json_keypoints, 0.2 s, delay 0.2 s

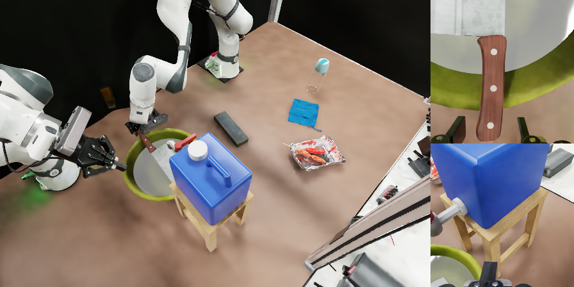R 420 -332 406, 54 48 -70, 67 -75 0, 1. L 147 -157 156, -23 -16 -96, 3 -99 16, 53. Camera 842 -366 1004, -41 39 -82, 68 73 0
{"right": {"points": [356.0, -388.8, 490.0, 413.4, -323.9, 406.4, 427.2, -339.3, 406.4]}, "left": {"points": [174.2, -137.6, 270.9, 148.0, -192.8, 161.3, 146.1, -120.7, 149.9]}}

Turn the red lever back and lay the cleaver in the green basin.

{"right": {"points": [355.9, -388.7, 489.9, 413.6, -324.0, 406.4, 426.9, -338.9, 406.4]}, "left": {"points": [111.4, -97.4, 337.5, 85.3, -151.3, 227.4, 83.5, -79.8, 216.5]}}
